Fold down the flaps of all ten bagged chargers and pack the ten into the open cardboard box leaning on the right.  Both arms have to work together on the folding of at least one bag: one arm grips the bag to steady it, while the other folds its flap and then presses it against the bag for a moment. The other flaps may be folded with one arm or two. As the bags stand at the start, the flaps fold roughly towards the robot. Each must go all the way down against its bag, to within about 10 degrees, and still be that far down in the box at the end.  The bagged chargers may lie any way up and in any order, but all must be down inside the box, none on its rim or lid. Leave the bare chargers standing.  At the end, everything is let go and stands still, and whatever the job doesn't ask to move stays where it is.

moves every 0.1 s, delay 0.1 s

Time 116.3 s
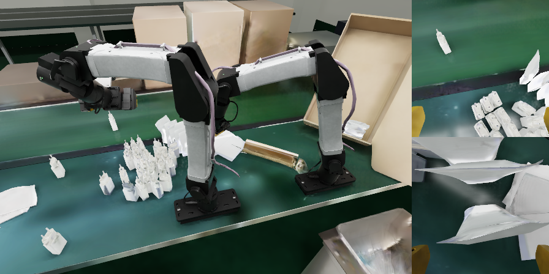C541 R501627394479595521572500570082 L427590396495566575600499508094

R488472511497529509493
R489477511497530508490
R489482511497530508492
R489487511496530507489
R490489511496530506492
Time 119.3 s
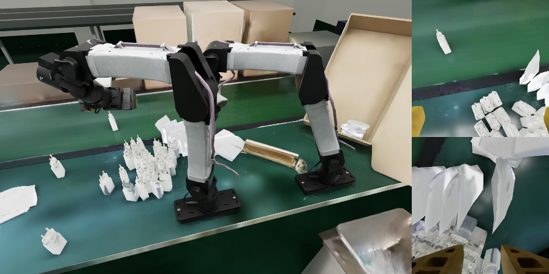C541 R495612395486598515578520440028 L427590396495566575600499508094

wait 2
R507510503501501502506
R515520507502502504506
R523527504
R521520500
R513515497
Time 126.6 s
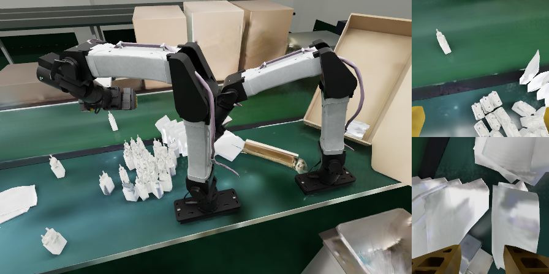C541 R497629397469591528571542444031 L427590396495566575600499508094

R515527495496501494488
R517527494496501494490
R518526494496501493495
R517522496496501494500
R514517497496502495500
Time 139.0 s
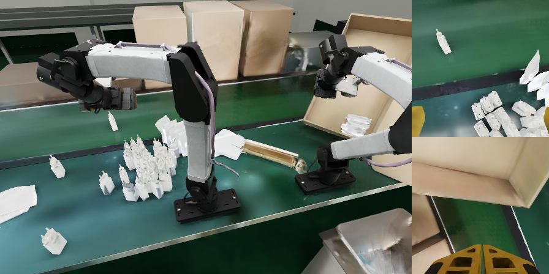C541 R606601432524575562482566427000 L427590396495566575600499508094

R474493510499495498500
R473494510499495498500
R469494509498493498500
R462494511498491498500
R472495509499494498500
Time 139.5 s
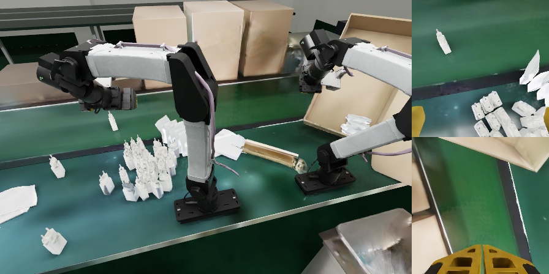C541 R591599436514577562495564423000 L427590396495566575600499508094

R471496508499494498500
R467495507498492498500
R460495508498490498500
R470497507498493498500
R468499505498492499500
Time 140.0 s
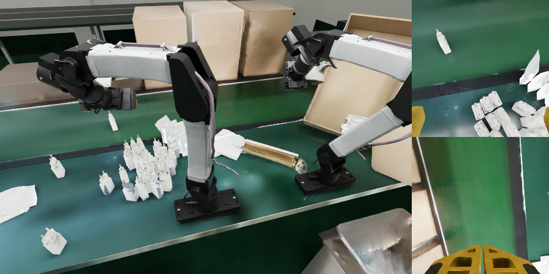C541 R577597438506579561507561421000 L427590396495566575600499508094

R463499503498490499500
R455500503497487499500
R464501502497490499500
R464502500497490499500
R460501498497488498500
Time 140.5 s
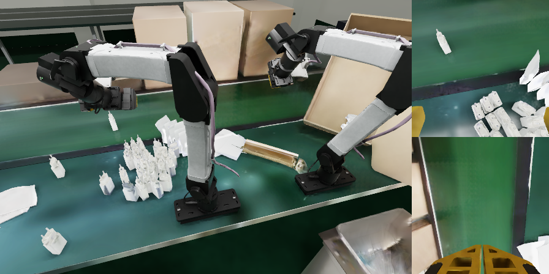C541 R564597440498581559517559421000 L427590396495566575600499508094

R454502498496486498500
R464504498497489498500
R464505495497489498500
R460504493497487499500
R453505492496485499500
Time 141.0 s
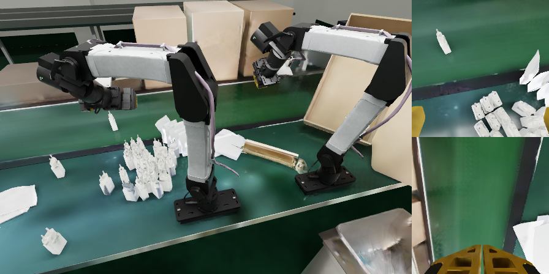C541 R548597439489583555531555422000 L427590396495566575600499508094

R464506493496488498500
R464507490496488498500
R461507487497487498500
R454509485497485498500
R465509488497489498500
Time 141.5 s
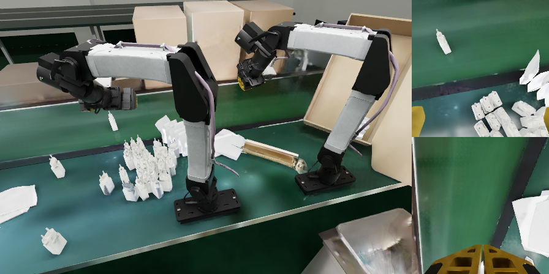C541 R533598435481585549544552427000 L427590396495566575600499508094

R466510486497489498500
R464509484497487499500
R462510482497487498500
R461513480496486498500
R459513478496486498500
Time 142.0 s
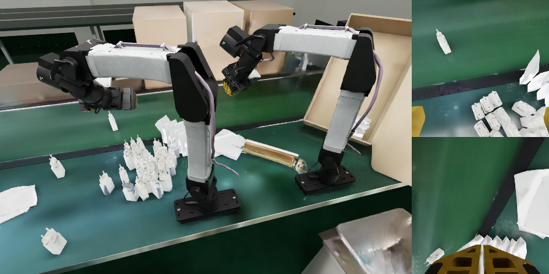C541 R520600430474587541555549433000 L427590396495566575600499508094

R468512482497489498500
R469512481497490498500
R468512480497490498500
R466513477498491498500
R467515477498492498500
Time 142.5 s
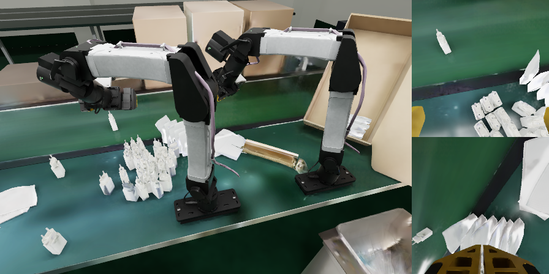C541 R509602424469588535564546439000 L427590396495566575600499508094

R470514479498494498500
R471512482499496499500
R474512483
R476512484
R478511486
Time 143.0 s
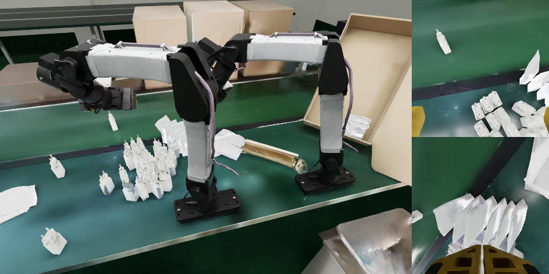C541 R497606415466589530570545445000 L427590396495566575600499508094

R479511488
R481511489500503498500
R482511490501503498500
R483510492501503498500
R485510494501503498500
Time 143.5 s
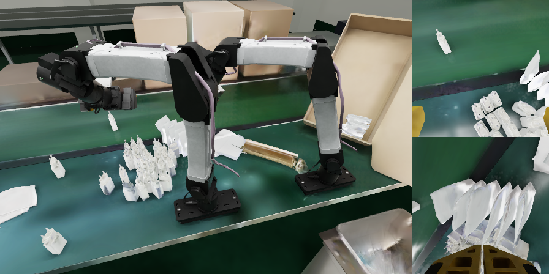C541 R489607410465590528571545445000 L427590396495566575600499508094

R487509495502503498500
R491509497502503497500
R492509496502503497500
R491509497502503498500
R489510496502502498500
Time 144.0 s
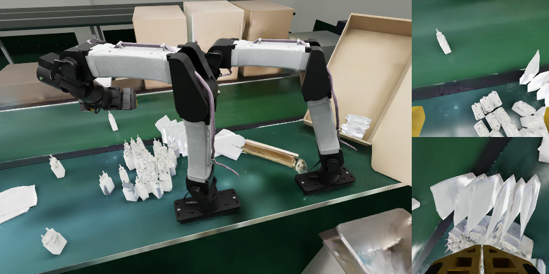C541 R486608408466590528570544444000 L427590396495566575600499508094

R489510496502502498500
R491510497502502497500
R495510498502502497500
R496509499502502498500
R497509499502502498500
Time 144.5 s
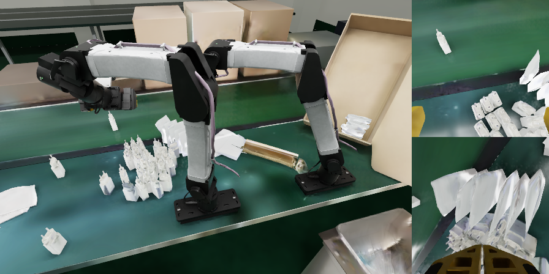C541 R483608408466590528570544444000 L427590396495566575600499508094

R497509499502502498500
R497509499502502498500
R497508499501502498500
R498506500
R499501501
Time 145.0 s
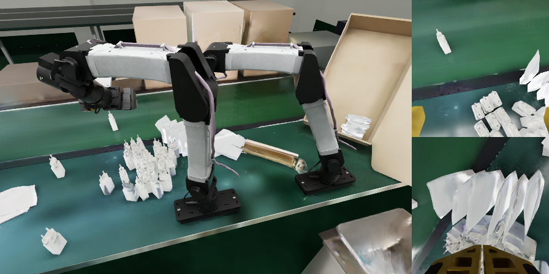C541 R483610407468590529571543444000 L427590396495566575600499508094

R500498501
R500498500
hold
hold
R506513498500498500500
R512526497500496500500
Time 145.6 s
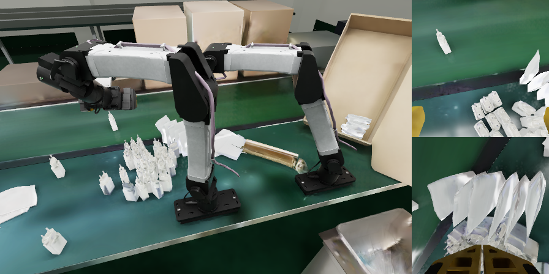C541 R482610408467589530570545444000 L427590396495566575600499508094

R518533494500497498500
R519525493500497498500
R513511495
R510505495500497502500
R509504495500498502500
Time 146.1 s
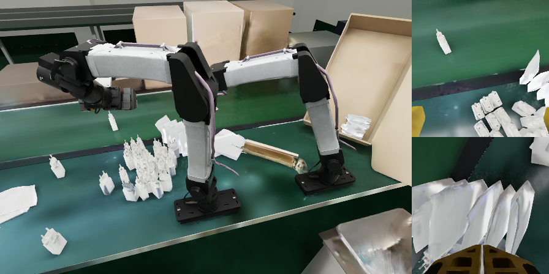C541 R485625407469590530571542444000 L427590396495566575600499508094

R508504495
R509502494
R510500493
R514503492
R515505490
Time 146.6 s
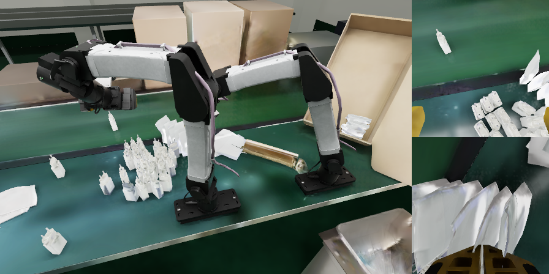C541 R486628406467590530571544445000 L427590396495566575600499508094

R516507491
R514507492
R511501494
R510500495
R508499497500499501514
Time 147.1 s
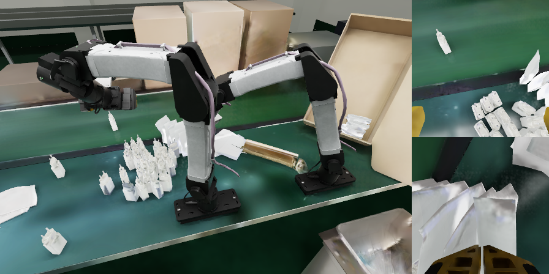C541 R489632404468590530572543445000 L427590396495566575600499508094

R506499498501499502507
R505499499501499502508
R504497500
R504497500502499502512
R503497501502499503509
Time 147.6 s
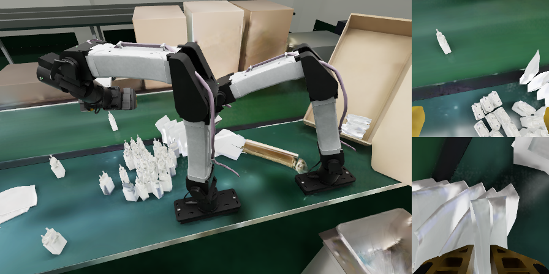C541 R489633404466589530571545446013 L427590396495566575600499508094

R505499501502499502509
R506500501502499501506
R506502501
R506503500
R507505500
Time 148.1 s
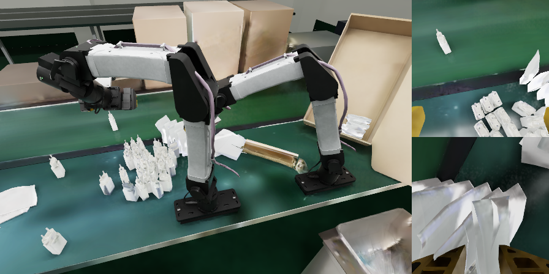C541 R487633404464588532569548446024 L427590396495566575600499508094

R508507499
R509508499
R509508498499499497500
R510507498497499495496
R510507497495498493500
